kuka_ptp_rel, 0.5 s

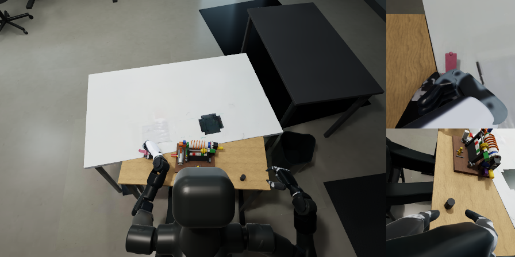R joints 9 -44 -37 -38 -3 20 52, 296 -347 193, 24 70 -67, 96 -5 29, 38, tips -22 102 165, -24 160 181, -27 98 112, -47 103 114, -64 103 107. L joints -30 15 -17 6 128 -3 -54, 514 308 18, 3 50 -87, 100 -4 1, 44, tips 48 103 159, 50 170 163, 42 111 103, 62 113 95, 77 117 89. Camera -90 27 1272, 52 -1 -85, -1 -100 0

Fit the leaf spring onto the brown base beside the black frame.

R: GRIP(44.3)
L: PTP_REL {A1 -0.02, A2 -0.01, A3 -0.05, A4 0.15, A5 -0.15, A6 -0.29, A7 -0.09}
L: GRIP(2.3)
L: SET_thumb({thumb_x -0.1, thumb_y 4.2, thumb_z -0.7})
L: SET_index({index_x -0.1, index_y -7.9, index_z -0.6})
